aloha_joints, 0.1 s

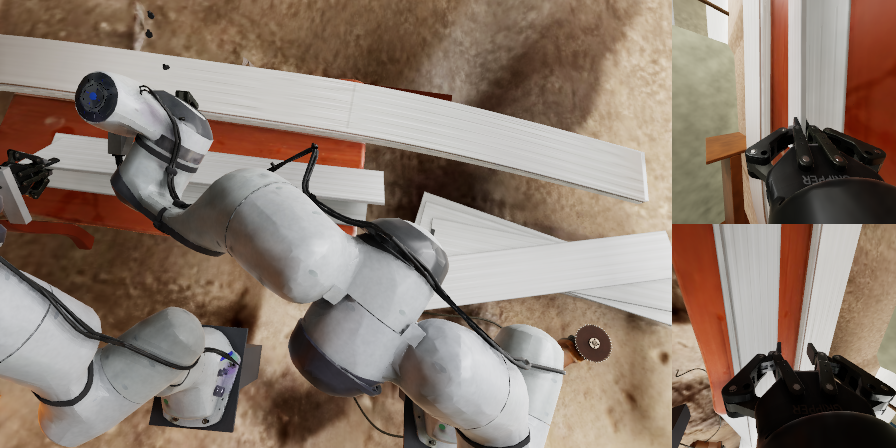R joints 68 42 -18 -72 -9 126 152, 502 328 215, 39 1 -92, 92 -3 39, 48. L joints 42 29 19 -116 -78 119 35, 443 735 100, 73 -29 -61, -63 4 -77, 9. Camera 90 -23 948, 28 2 -96, 8 -100 0
[0.738, 0.499, 0.329, -2.030, -1.358, 2.072, 0.602, 0.10, 1.195, 0.737, -0.313, -1.256, -0.158, 2.197, 2.648, 0.54]

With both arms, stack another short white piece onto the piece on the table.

[0.780, 0.553, 0.313, -2.058, -1.412, 2.043, 0.708, 0.25, 1.232, 0.711, -0.351, -1.333, -0.121, 2.238, 2.628, 0.54]
